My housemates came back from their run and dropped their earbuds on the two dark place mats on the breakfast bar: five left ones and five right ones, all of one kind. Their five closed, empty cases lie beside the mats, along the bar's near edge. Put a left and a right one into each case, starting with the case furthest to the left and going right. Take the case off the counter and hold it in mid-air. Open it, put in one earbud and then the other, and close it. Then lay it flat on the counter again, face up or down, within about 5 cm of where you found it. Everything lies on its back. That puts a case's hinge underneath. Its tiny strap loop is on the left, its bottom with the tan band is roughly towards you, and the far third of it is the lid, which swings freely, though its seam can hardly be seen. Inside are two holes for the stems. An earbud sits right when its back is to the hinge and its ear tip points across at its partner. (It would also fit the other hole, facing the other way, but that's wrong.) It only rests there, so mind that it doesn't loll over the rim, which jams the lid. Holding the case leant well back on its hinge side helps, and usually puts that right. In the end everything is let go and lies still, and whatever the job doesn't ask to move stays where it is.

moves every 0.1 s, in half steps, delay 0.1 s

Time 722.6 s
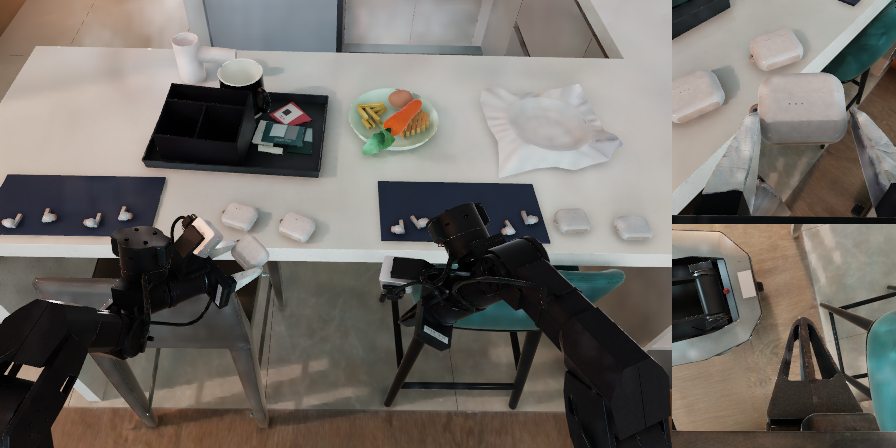C553 R525678333452587512524500597000 L467676361572533561564501423059

R500494494502502500500 L561516460503530492490
R500494494 L561514460503530492490
R498494494502502500500 L562516462501530492490
R498496494 L562518462501530492490
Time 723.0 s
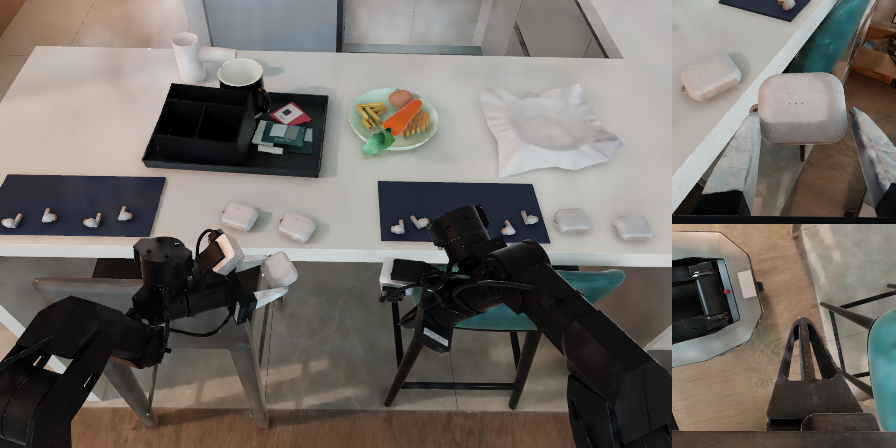C553 R525678332452587513525500597000 L480678353587525543544501410059

R498496494500502500500 L562518462501530492490
R500496494 L564518462501530492490
R500494496 L564516464501532490490
R498494496502502500500 L564514466499532490490
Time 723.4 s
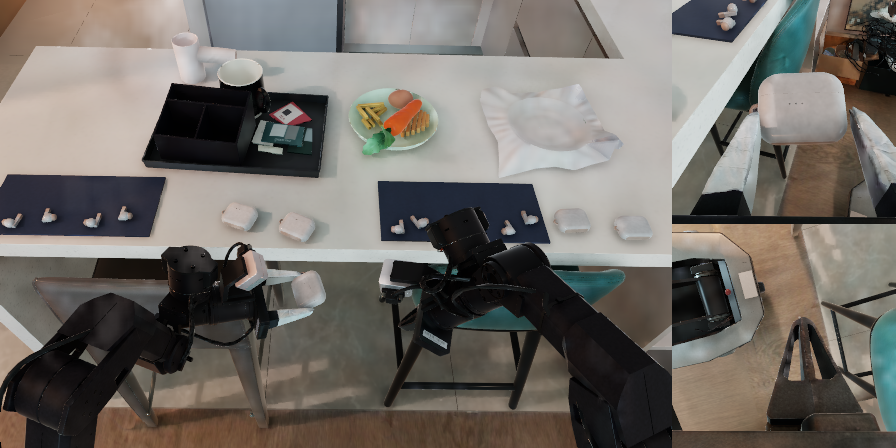C553 R525678331452587512526501597000 L493680345596518523523501403059

R498494496 L562518468499530490490
R498496494 L564518466499530490490
R500496494502502500500 L564520466499530490490
R500496494 L564520468499532490490
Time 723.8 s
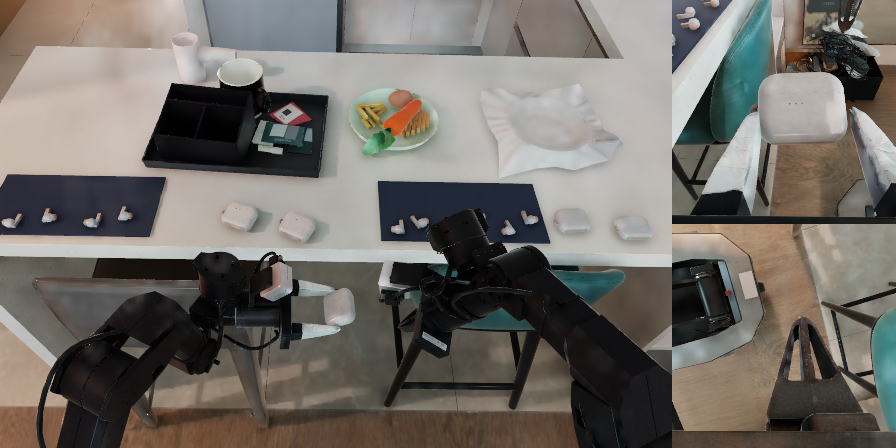C553 R525678330452587513527500596000 L505682339599511503503501400059

R500494496 L539516481500520494490
R498494498 L535518486498516496490
R498496500 L537514481498518494490
R498496500 L537512483500518494490
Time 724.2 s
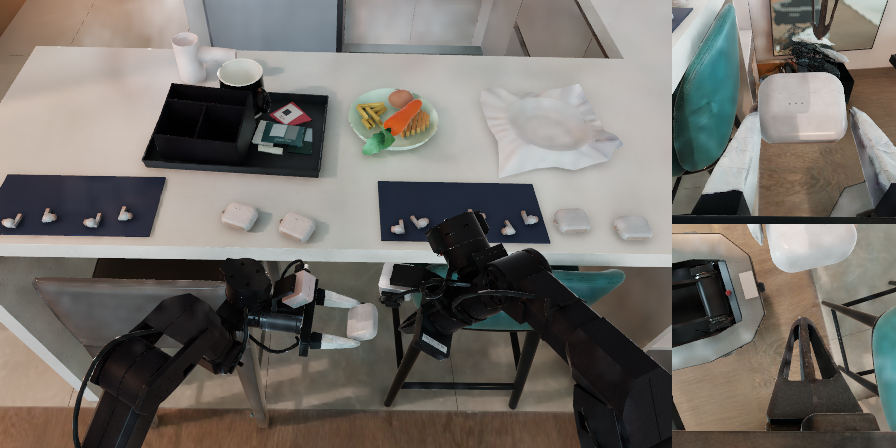C553 R525678330452587513527500596000 L512684336599507490490500400059

R500496500 L525514484498512498490
R500494500 L519512491498508498490
L519510491498510496490
L521508489500510496490
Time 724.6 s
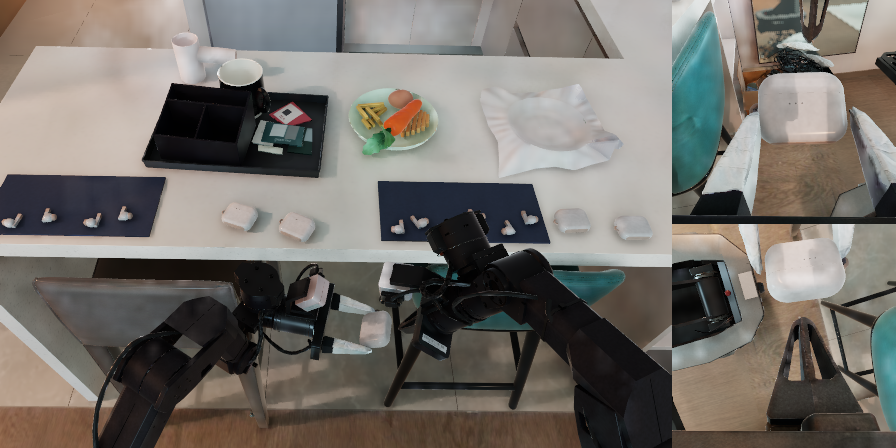C553 R525678330452587514528500596000 L517686333598504482482500402059

L517512491500508498490
L515510491498508498490
L516506493498508498490
L515508491500508498490
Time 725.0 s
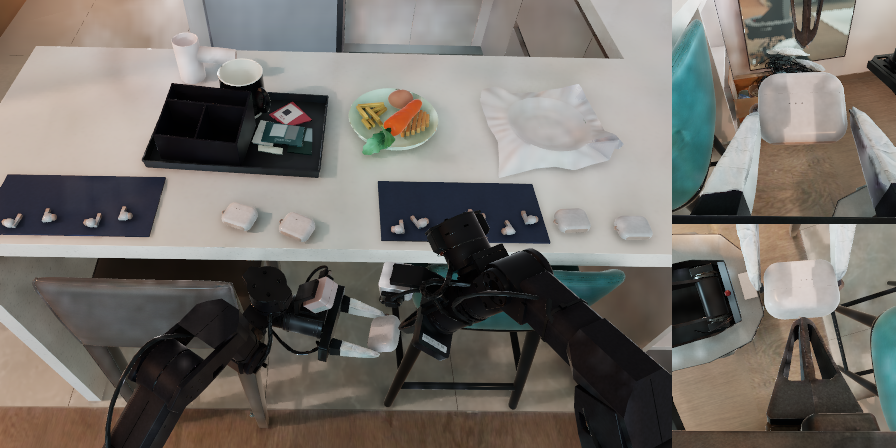C553 R525678330452587514528500596000 L520687332597501477477501403059

L514508493500508500490
L508506495
L504504498
hold
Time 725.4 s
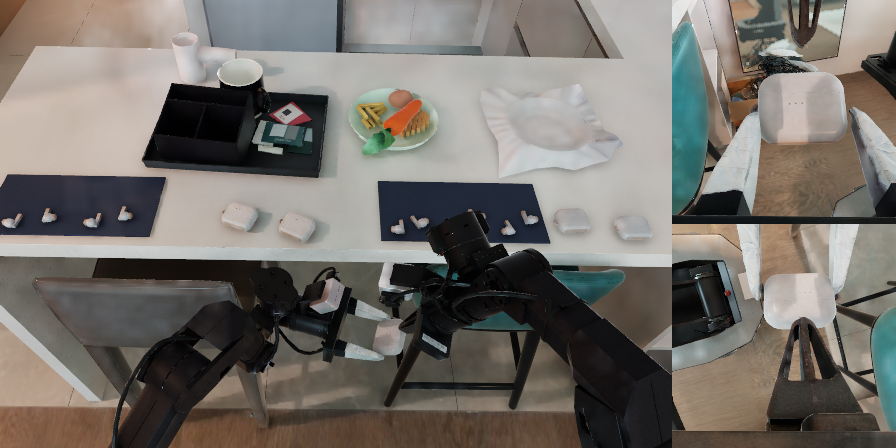C553 R525677330452587514528500596000 L522688331596501473473501404059

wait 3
R492504503
R484510507500500504500
R482518507
R486526505498498504500
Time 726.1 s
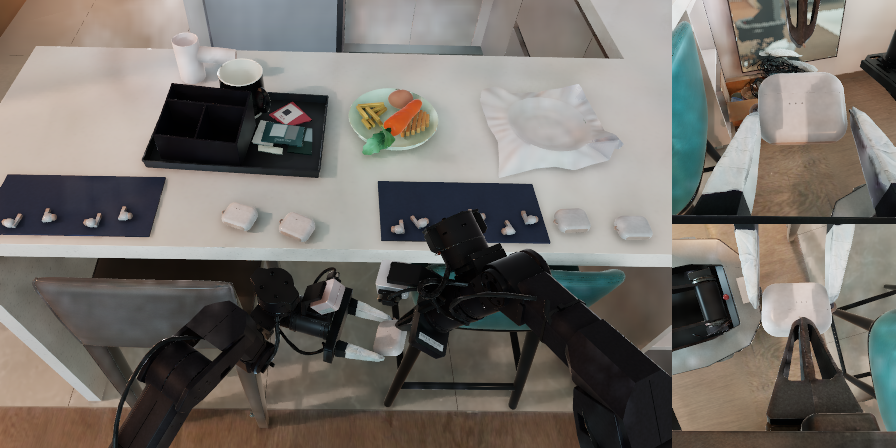C553 R523677331451586516528498596000 L522688331596501473473501404059

R494528500
R502526498
R506518496
R508514497
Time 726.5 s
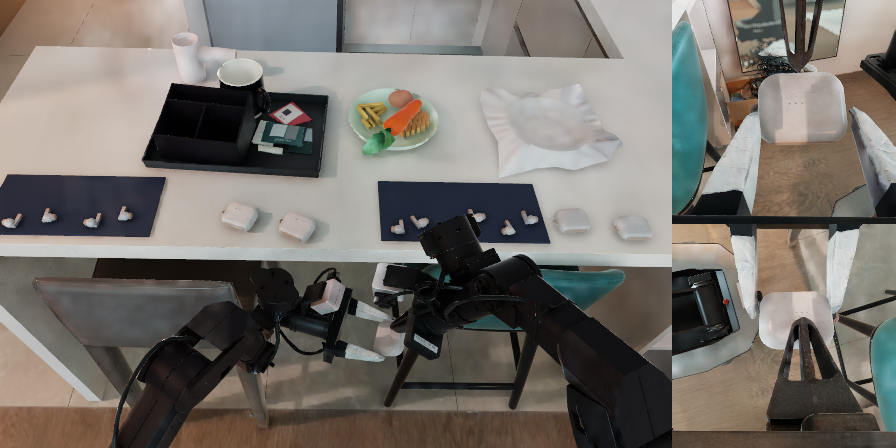C553 R522680331450585515527499596000 L522688331596501473473501404059

R510508497
R514506497
R518506497
R520504499
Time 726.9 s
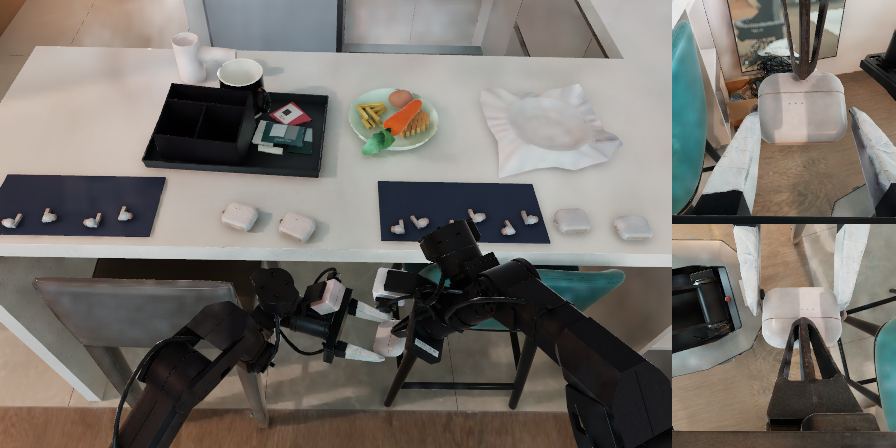C553 R523682330450585514526500596000 L522688331596501473473500404059

R520506497
R518508497
R518510497
R516512497
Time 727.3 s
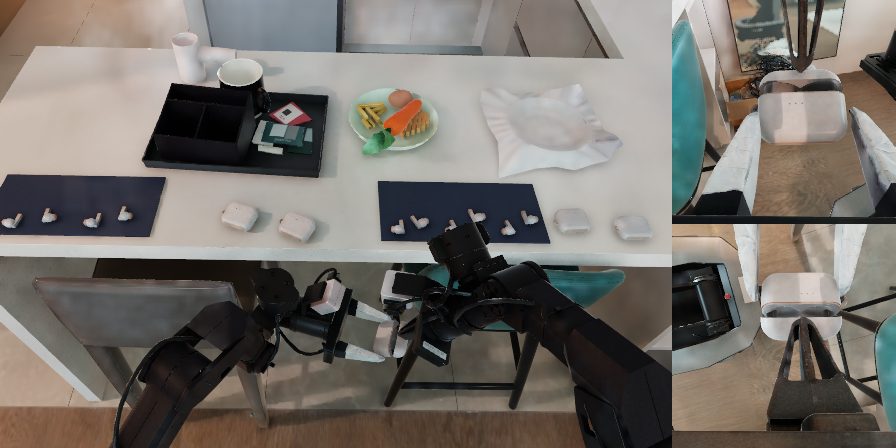C553 R526683330450585514527500596000 L522688331596501473473500404059

R516512497
R516510499
R514496499500502500514
R514482499500502500509
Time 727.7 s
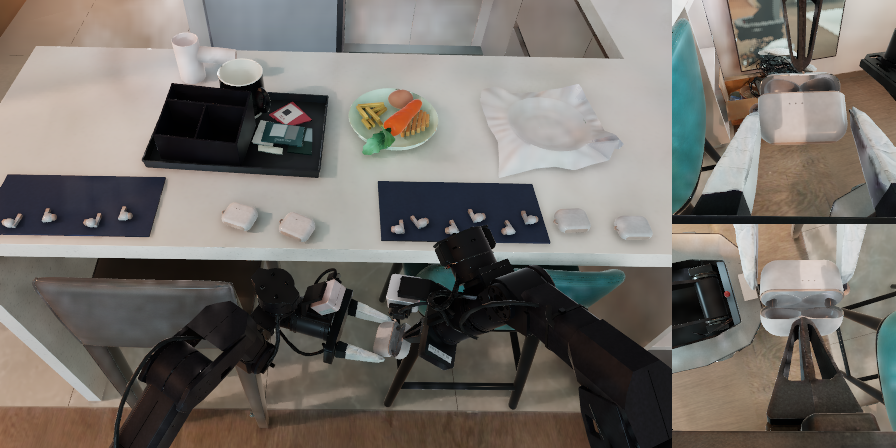C553 R527684329450585514527500596002 L522689331596501473473500404059

R506462500500500502514
R500450504500500502508
R498466506502500502505
R500490506
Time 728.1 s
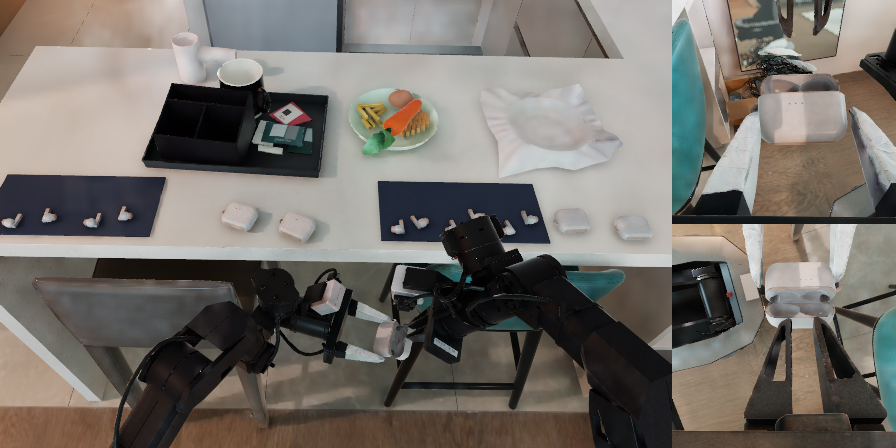C553 R527675329449585515527499596017 L522689331596501473473500404059

R502504502
R504504500
R504504500
R504504500
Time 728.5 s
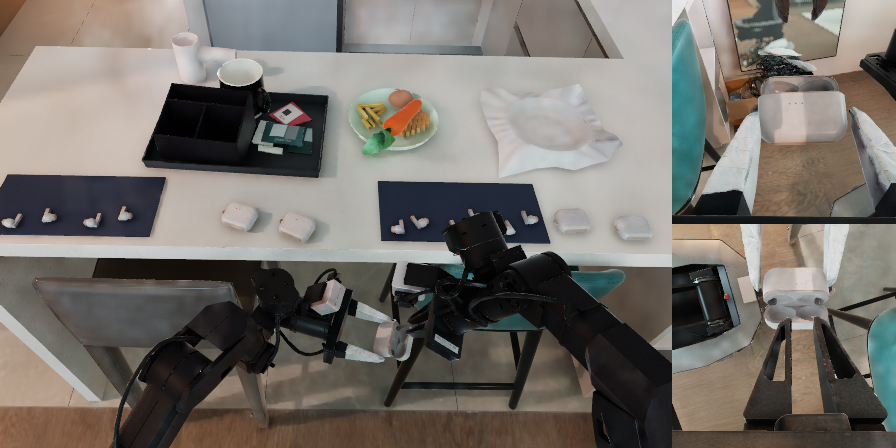C553 R527675329449585515527499596017 L522689331596501473473500404059

R502504502
R502504502
R502504502
hold
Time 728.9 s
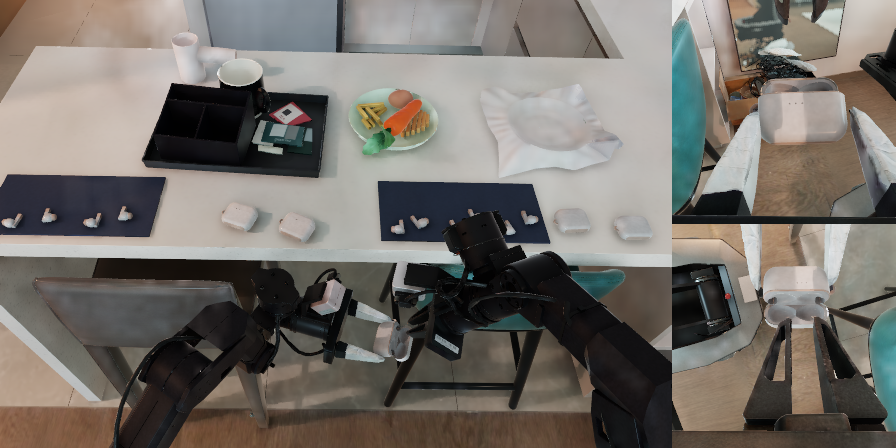C553 R528676329449585515527499596017 L522689331596501473473500404059

hold
hold
hold
hold
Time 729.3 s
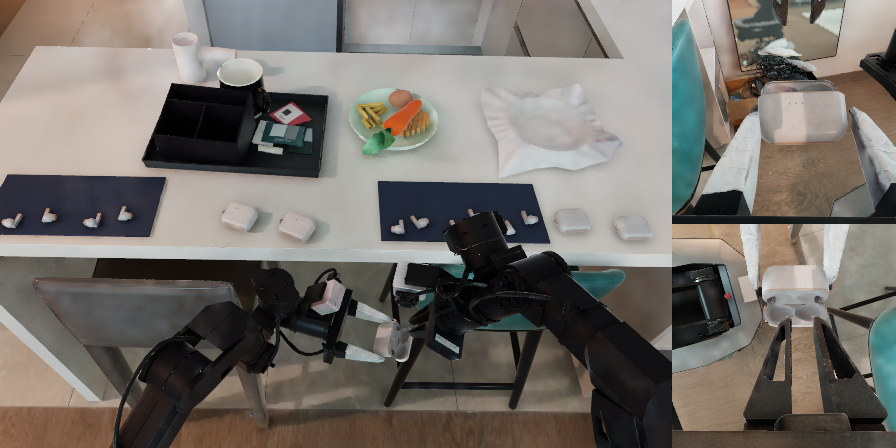C553 R528676329449585515527499596017 L522688331596501473473500404059

hold
hold
hold
hold
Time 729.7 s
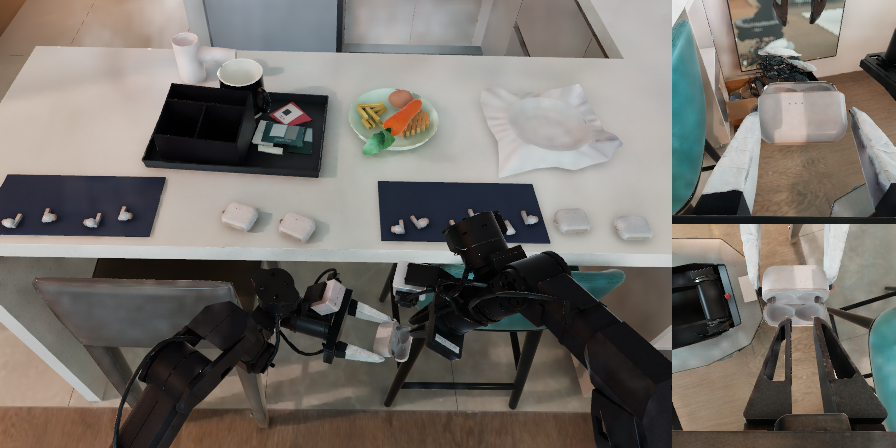C553 R528676329449585515527499596017 L522688331596501473473500404059

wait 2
R506492504500506502500
R513486507500510504500
R517480521503522508506
R516478531505532512506
R510480535509534513507
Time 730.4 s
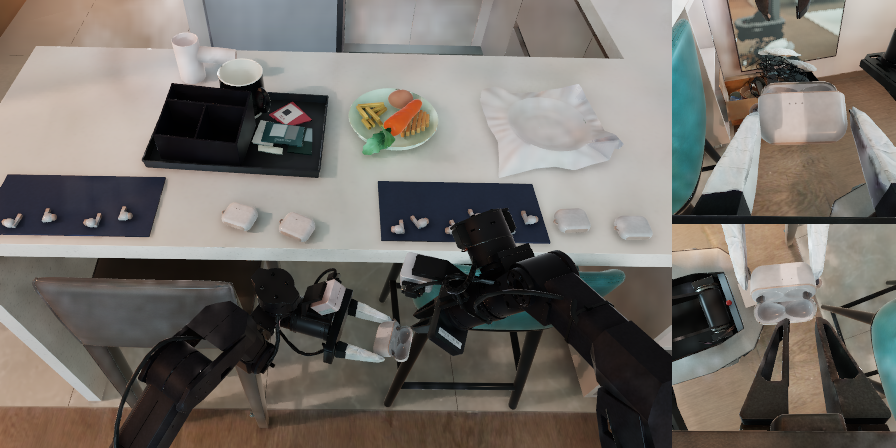C553 R530675332448583520537501593021 L522688331596501473473500404059

R507484538511534513505
R503490538511534513506
R499494538511534513500
R496496536513534511505
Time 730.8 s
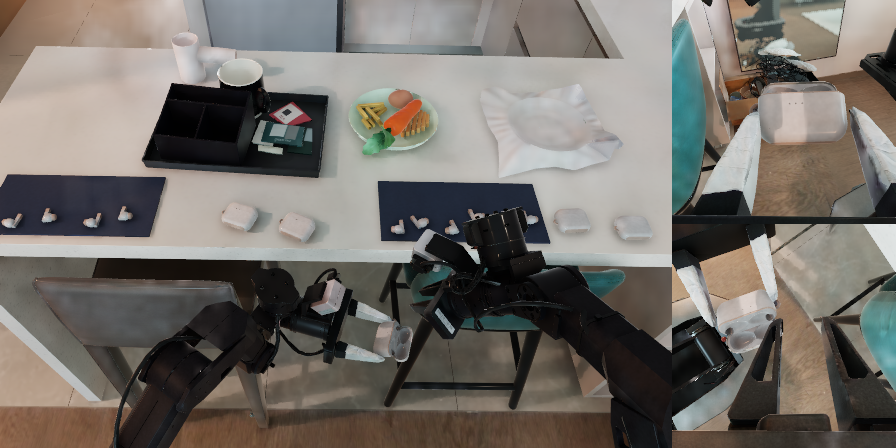C553 R531673341447576538559501580028 L522688331596501473473500404059

R492498535513534511500
R486500533513532511505
R484500533513532509500
R484502533515532509500
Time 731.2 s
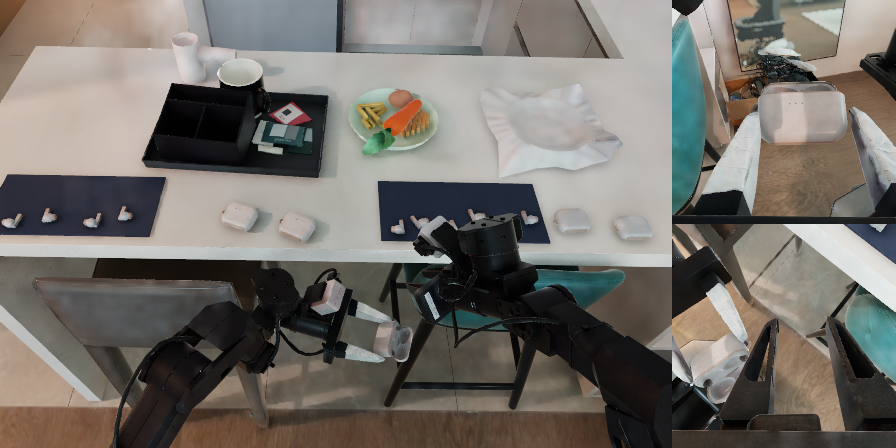C553 R531673350455568558579500562034 L522688331596501473473500404059

R484504533515530509500
R484508531513530507500
R486512533512532505500
R484514533514532505500
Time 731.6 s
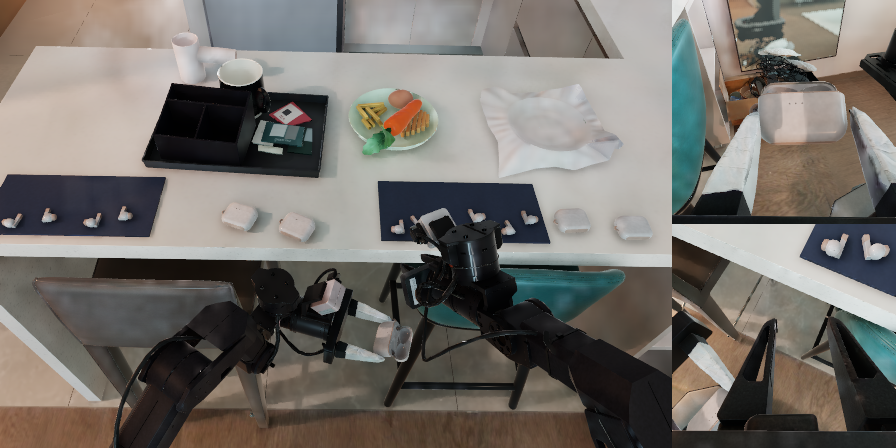C553 R530672357467558574591500540035 L522688331596501473473500404059

R484516533514532505500
R484518533514532503500
R484518535514532503500
R484516533512528501500
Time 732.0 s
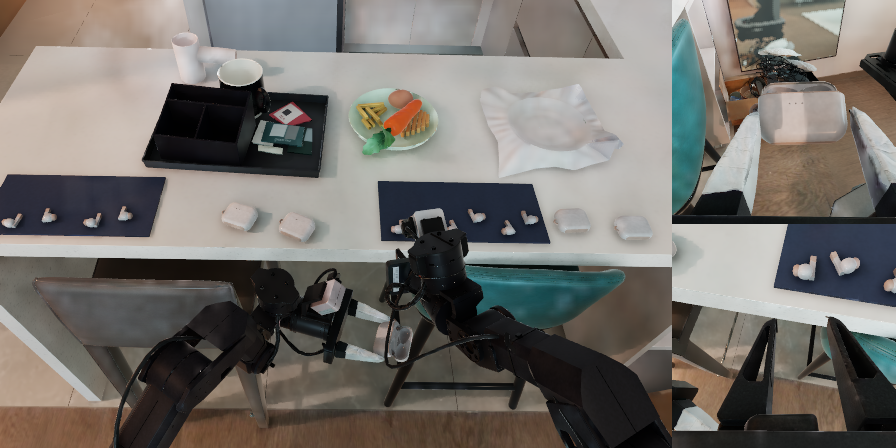C553 R530674366489548587599500513035 L522688331596501473473500404059

R486516527512524501500
R487512521510520501500
R489514515504508502500
R489512511
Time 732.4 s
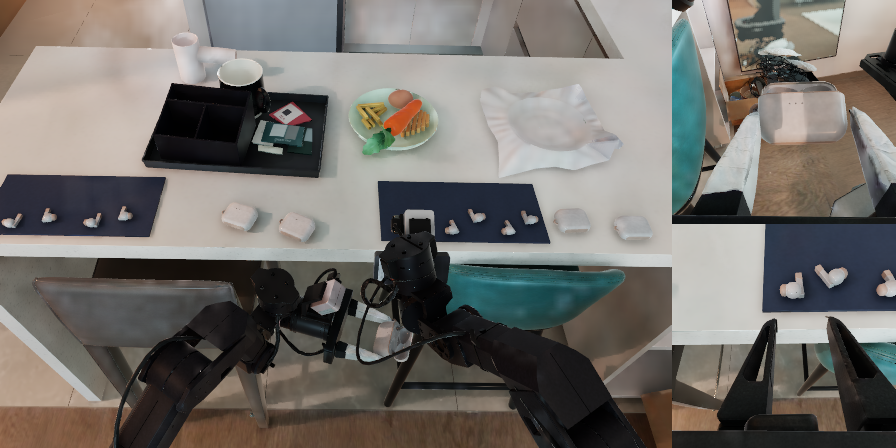C553 R529677371501542591600499499035 L522688331596501473473500404059

R495510510
R495508510
R495508510
R497508510
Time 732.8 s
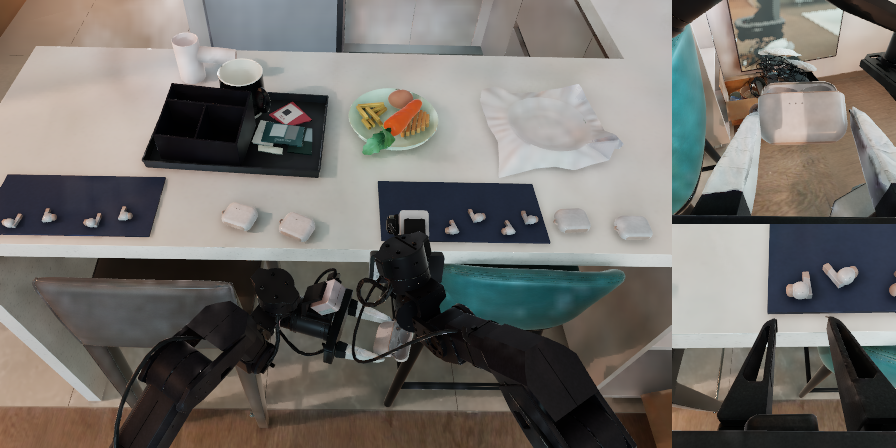C553 R528679372500543591600500500035 L522688331596501473473500404059

R498504506
hold
R500496502
R500496502
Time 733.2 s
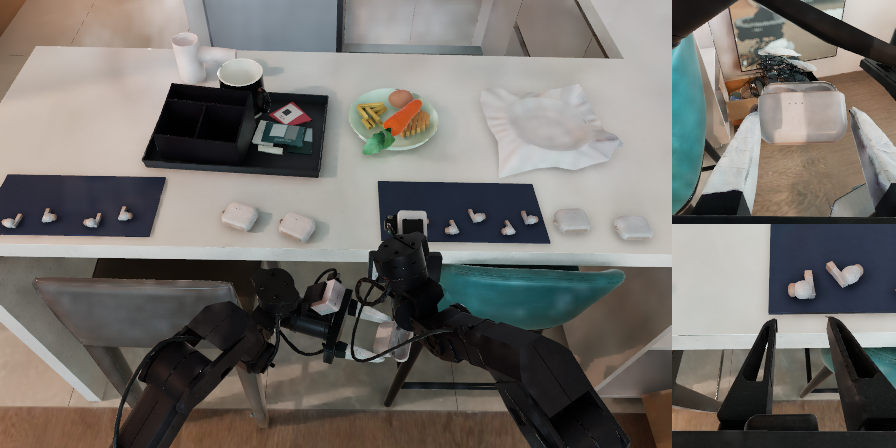C553 R527680373500543591600500500035 L522688331596501473473500404059

R500496502
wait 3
R503504512
R503508522500496500500
R506518532500494498500
R509526538500494498500
R507534540
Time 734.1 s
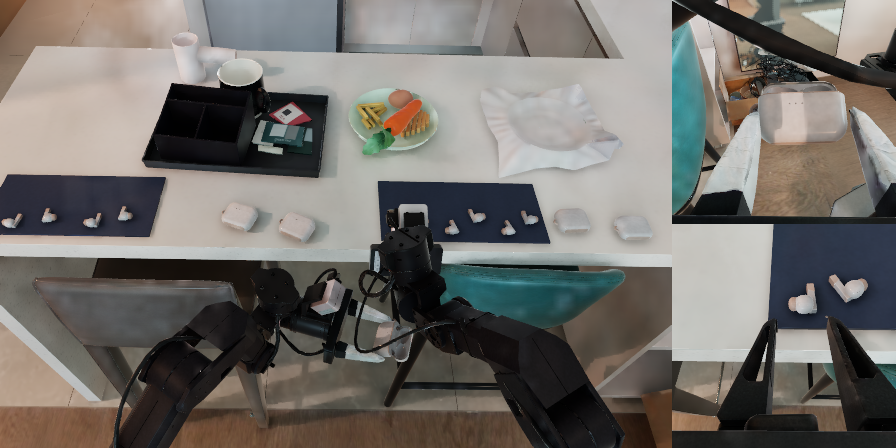C553 R528682378497542591600500504035 L522688331596501473473500404059

R507536538500498500500
R503526522
R503524514
R499520514
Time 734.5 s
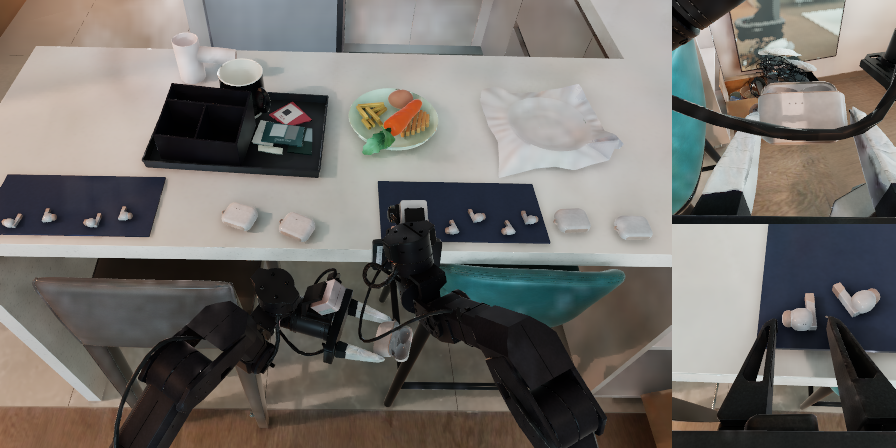C553 R529686383496542591600500504035 L522688331596501473473500404059

R499518512
R501516508
R500508504498500498464
R500506502498500498464
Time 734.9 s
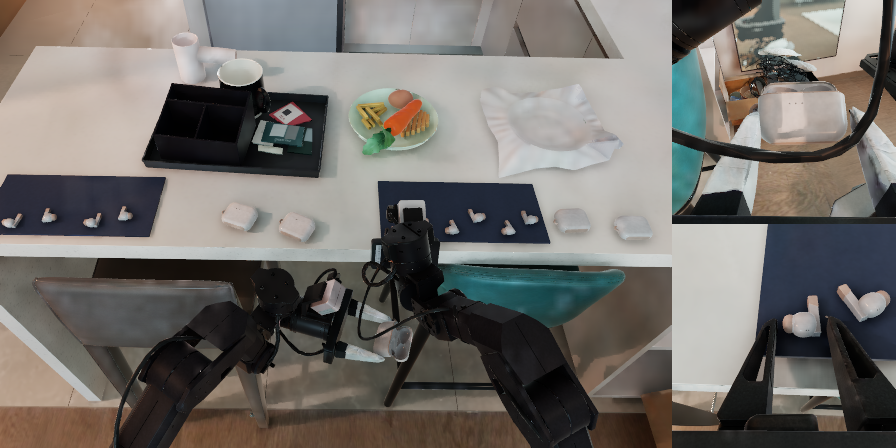C553 R529688385496541591600501504029 L522688331596501473473500404059

R500504500500500498477
R500504498500500500477
R500506498498500500477
R500500498
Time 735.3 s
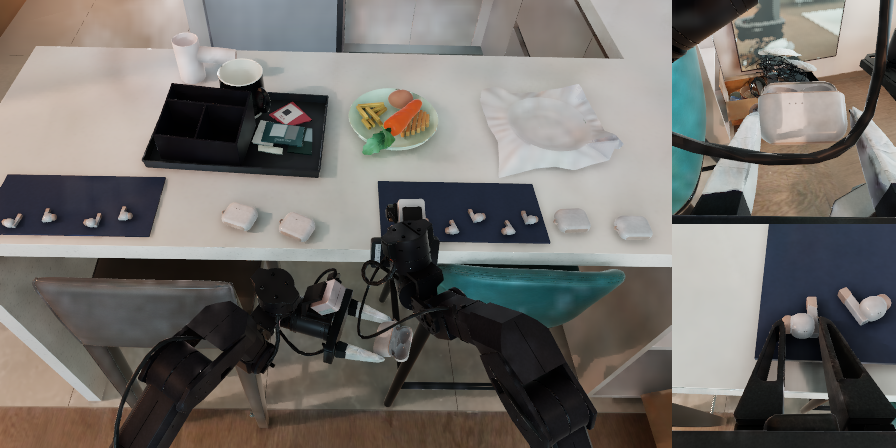C553 R529688386496541591600500505023 L522688331596501473473500404059

R500490498
R500478498
R500468500
R500474500
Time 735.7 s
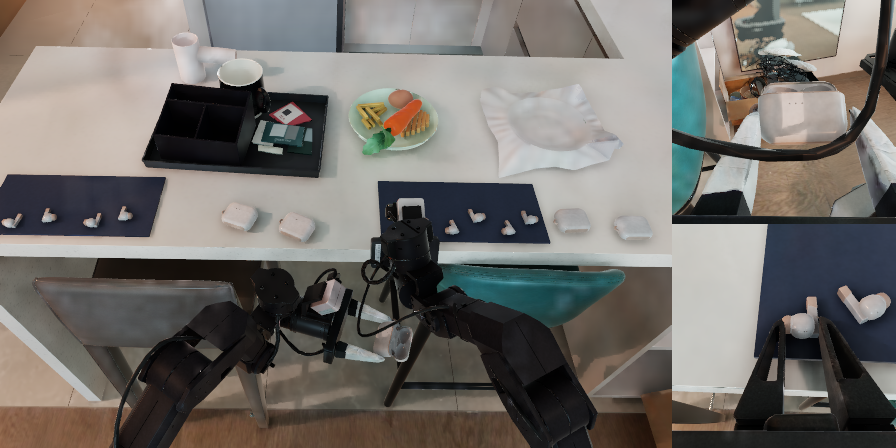C553 R529688386496543590600499505023 L522688331596501473473500404059

R500478502
R500490500
R500494500
R500494500
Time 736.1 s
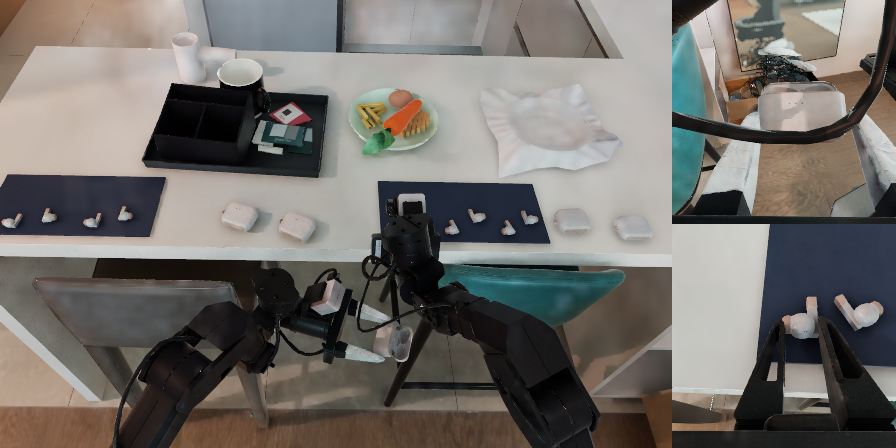C553 R529686386496542590600500505023 L522688331596501473473500404059

R500494500
R500494500
R500496500
hold
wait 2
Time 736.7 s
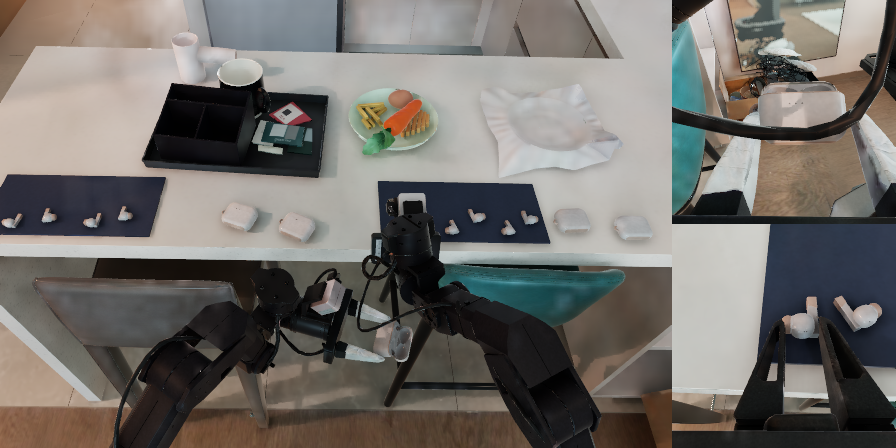C553 R529685386496542591600500505023 L522688331596501473473500404059

R497498486496490498490
R494496470492480499490
R495492454488474499490
R496492446486470497490
R500490442486468495490
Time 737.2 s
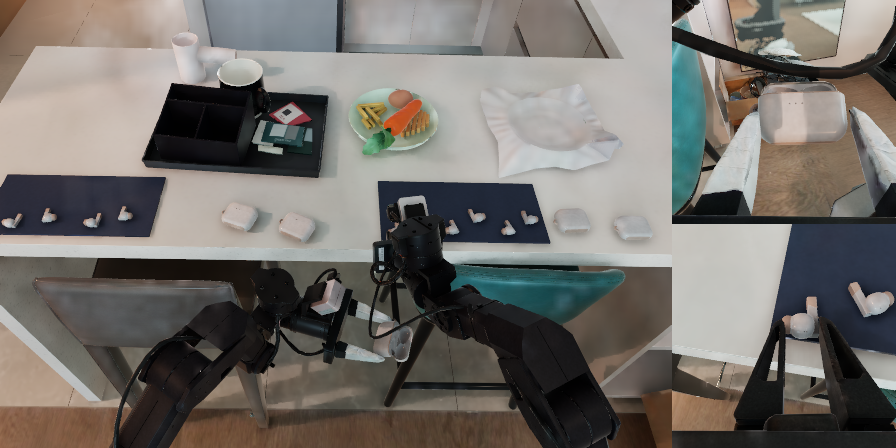C553 R526684380482548586598500520023 L522688331596501473473500404059

R502490442486466495490
R504488442486466495490
R508488443485468493490
R510488443485468491490
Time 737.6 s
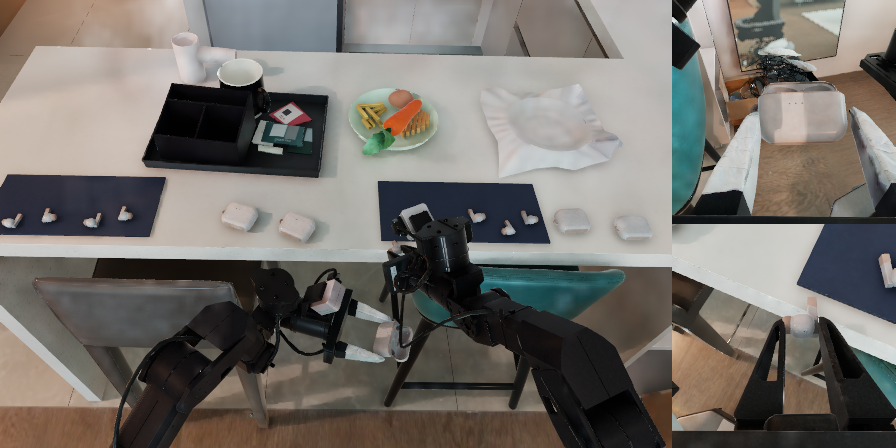C553 R526683368464557574590500544023 L522688331596501473473500404059

R510488443485468491490
R512486445487468491490
R514484447487468491490
R517480449489468491490
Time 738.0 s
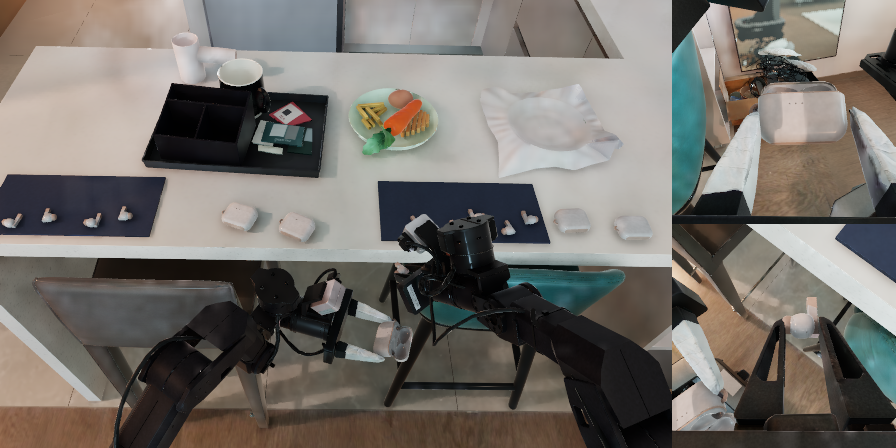C553 R528681357452567557576500565023 L522688331596501473473500404059

R519480451489468491490
R519482451489468489490
R519482451491468489490
R515484449491468489490
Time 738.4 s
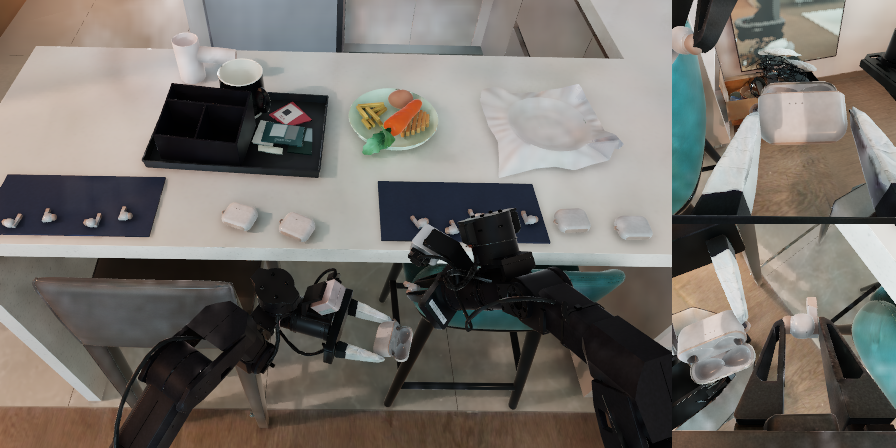C553 R531678345445575536555500584023 L522688331596501473473500404059

R515488449493468486490
R508494469495482492490
R502502472496484494490
R498508468495478490490
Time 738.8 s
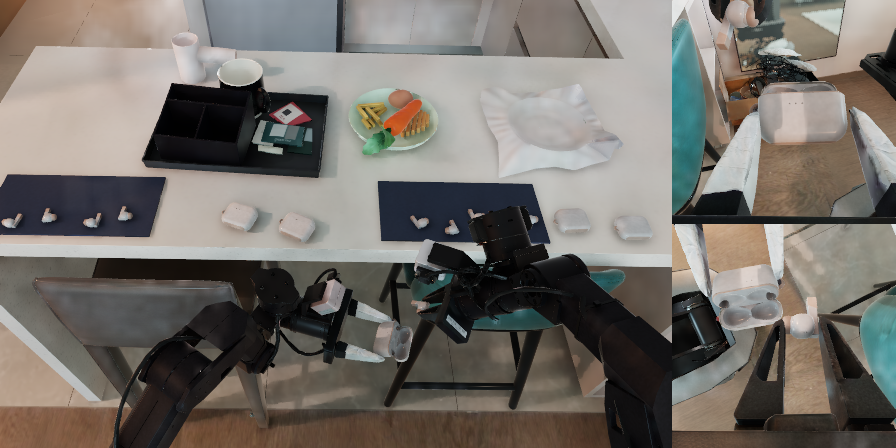C553 R533676338445580525541499591023 L522688331596501473473500404059

R498510466495480490490
R495506482498488494490
R489512489498492496490
R484516495498492498490
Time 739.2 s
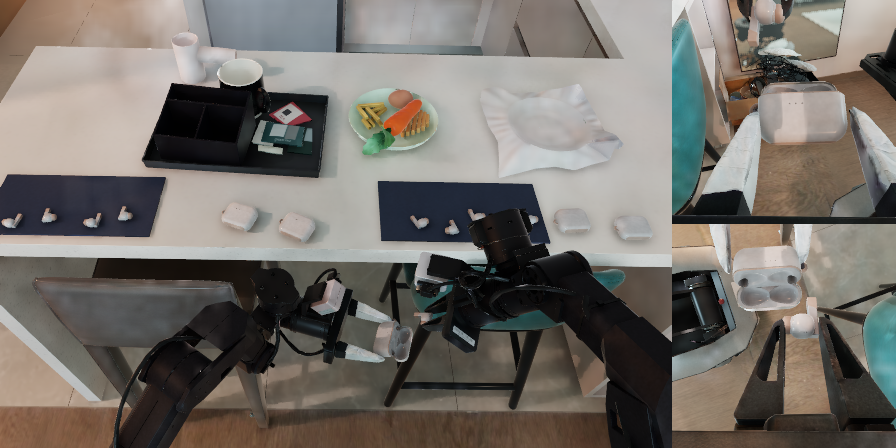C553 R534676333447583519531499595023 L522688331596501473473500404059

R484520495498494496490
R486522495498494496490
R486520495498494496490
R486520495498494498490
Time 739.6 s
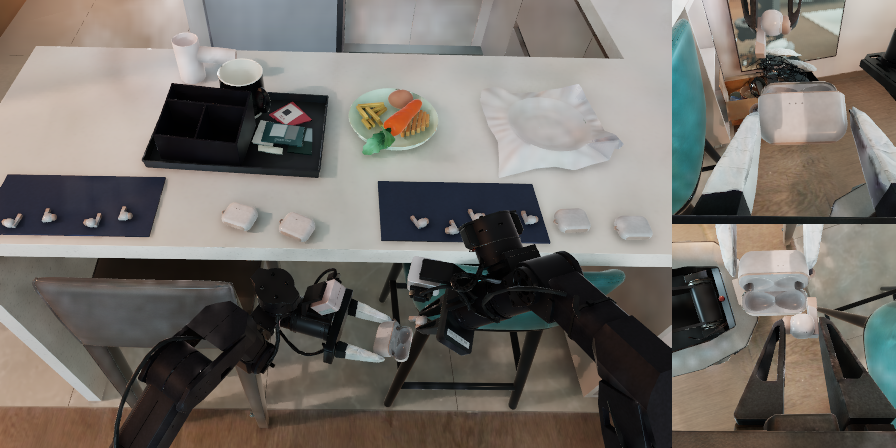C553 R532678333447583517529499596023 L522688331596501473473500404059

R486522495498494498490
R490516495498496498490
R494512494
R496510496
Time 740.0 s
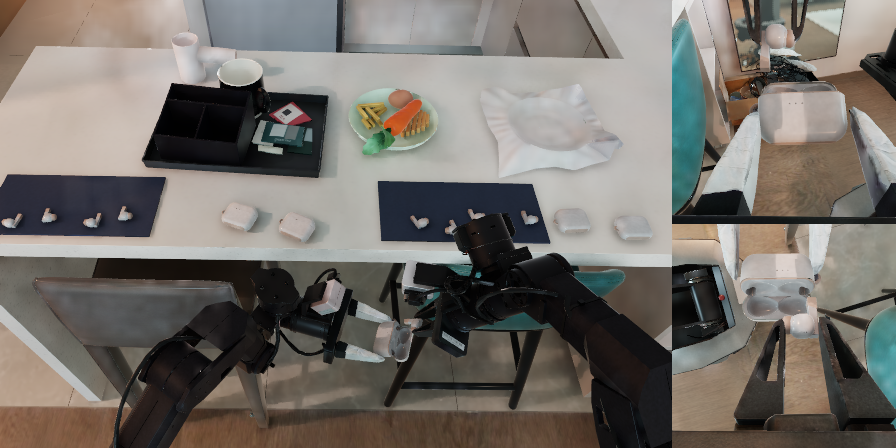C553 R531680332447584516527499596023 L522688331596501473473500404059

R496508496
R496508496
R496508496
R496508496
R498504498
hold
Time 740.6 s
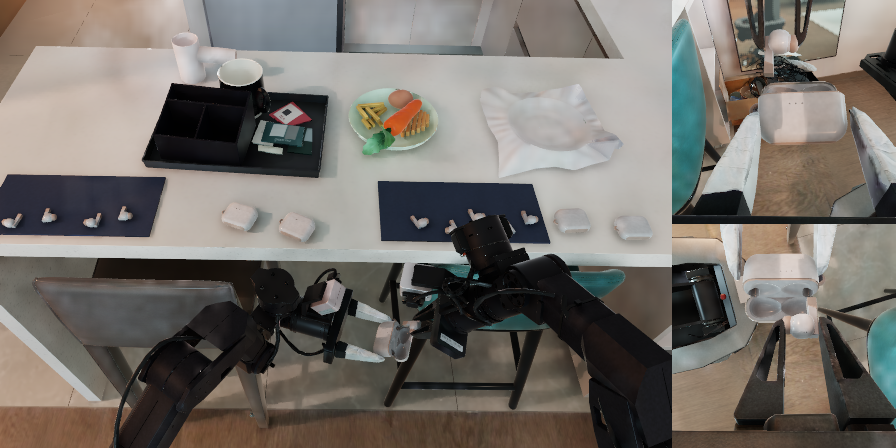C553 R530681332448584515526499597023 L522688331596501473473500404059

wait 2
R496512500
R494524500498500502490
R490524501
R490518503
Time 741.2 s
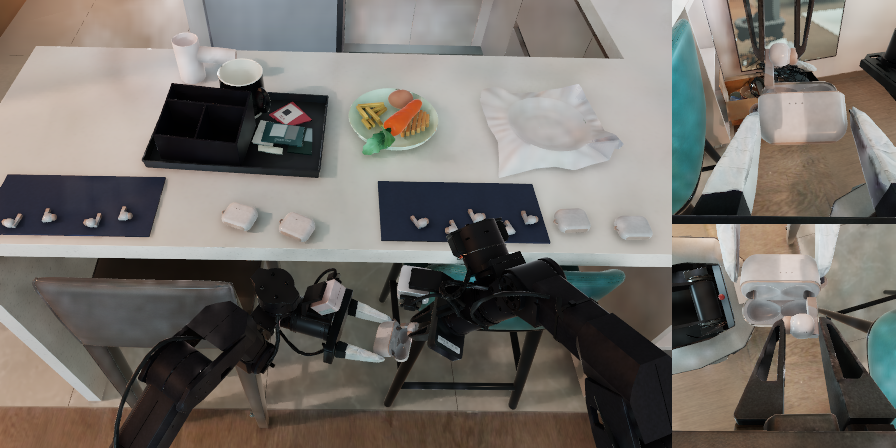C553 R530683332447584515526499597023 L522688331596501473473500404059

R490514505
R494514506
R494512506498500496490
R490508505495500492490
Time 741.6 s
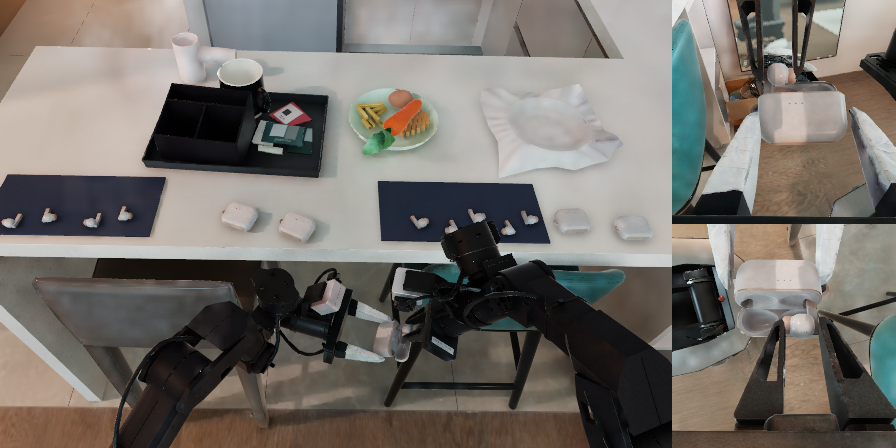C553 R528686333447584514525500597023 L522688331596501473473500404059

R486504505497500486490
R484502503497500484490
R484500503495500484490
R490498503497500492490
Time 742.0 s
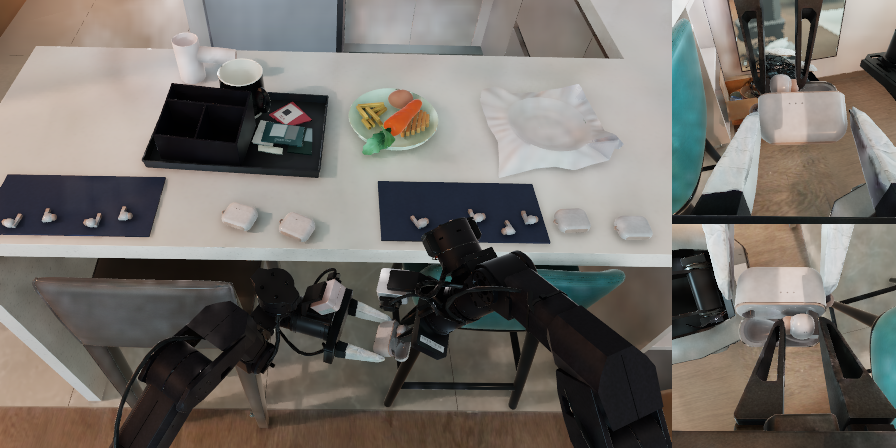C553 R526687333456589512525500597023 L522688331596501473473500404059

R496500502
hold
hold
R500498502500502500514
R500498502500502500507
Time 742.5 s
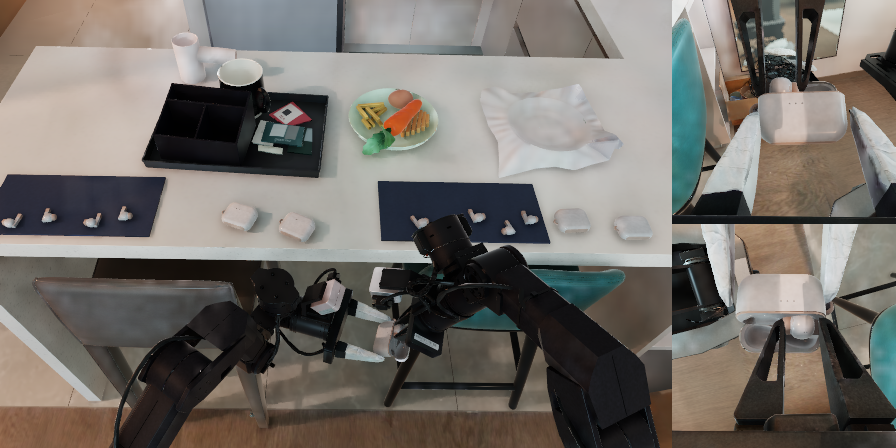C553 R525687334458590511525500597024 L522688331596501473473500404059

hold
hold
hold
hold
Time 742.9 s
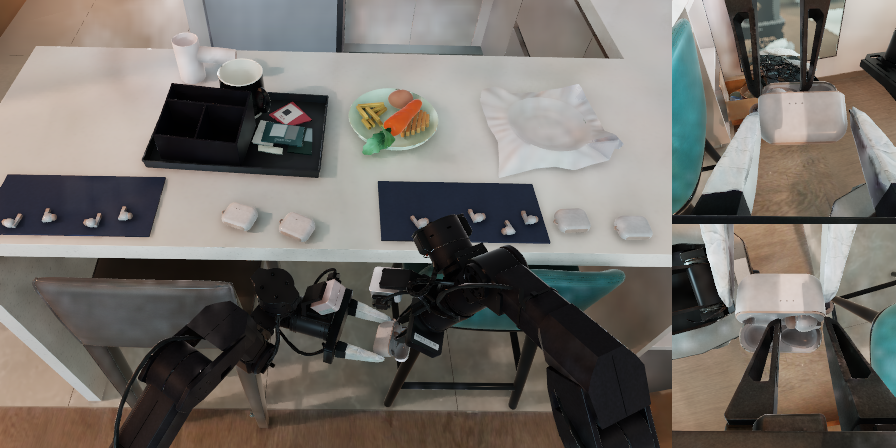C553 R525687334458590511525500597030 L522688331596501473473500404059

hold
R506494498
R512490497
R522480506500504504500
R529474516503510508500
R536468536507520516500
R537468546509526521500
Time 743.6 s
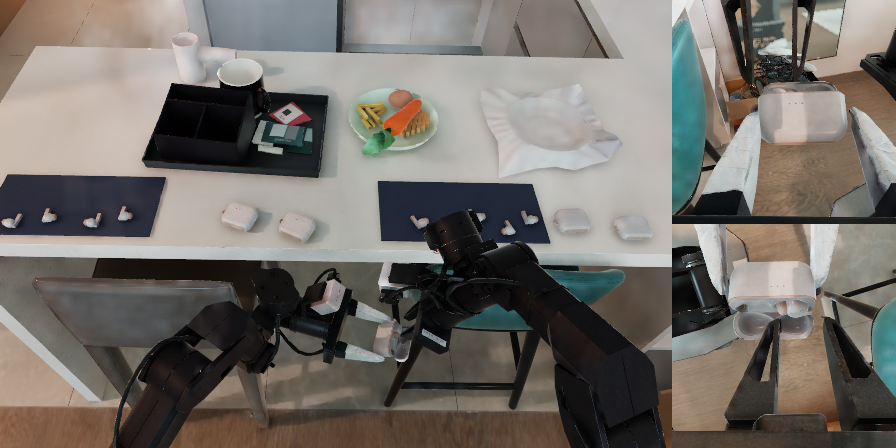C553 R528684335455589513529501596030 L522688331596501473473500404059

R540476551509530521500
R538480554509530521500
R534484556511528519505
R532486558513528519505
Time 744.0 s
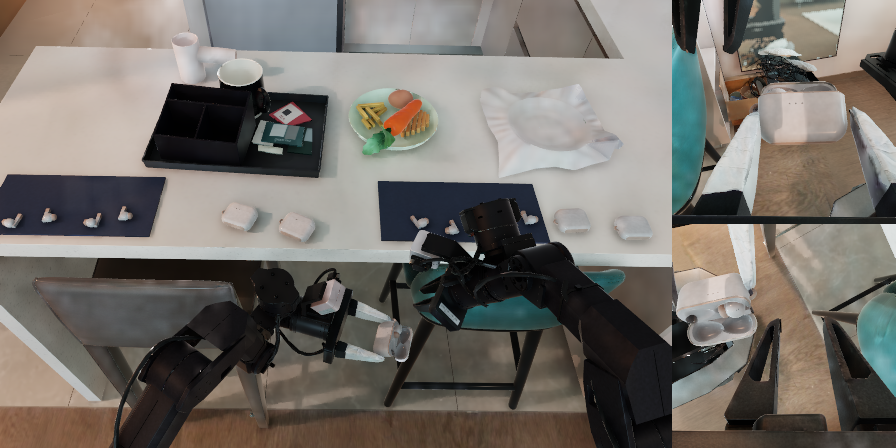C553 R534680346447580528548501588031 L522688331596501473473500404059

R530488556515528519500
R532490556515528517500
R530490556515528517500
R528492558517528517500
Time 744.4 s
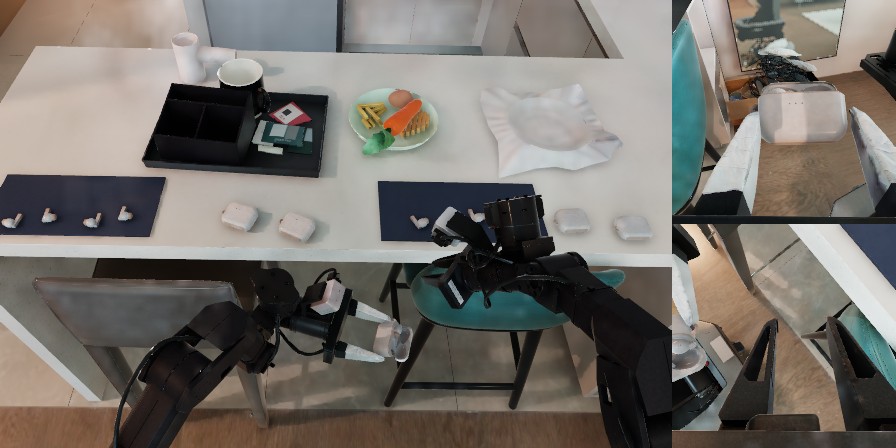C553 R539678358444569546564501577034 L522688331596501473473500404059

R526496558517528515500
R526498558517528513500
R522502561519528513500
R518512557517526511500
